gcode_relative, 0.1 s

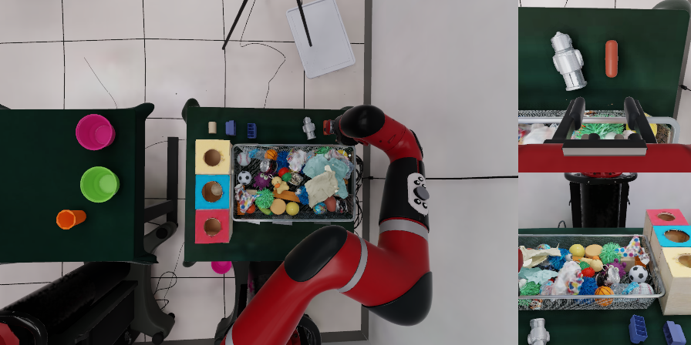R 796 -255 147, 10 -1 -99, -2 -100 1, 39. Camera 628 50 1036, 1 -2 -100, -2 -100 2

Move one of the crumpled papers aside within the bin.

G91 G1 X-18.0 Y18.7 Z0.8 A0.1 B0.4 C-0.3 S46.1
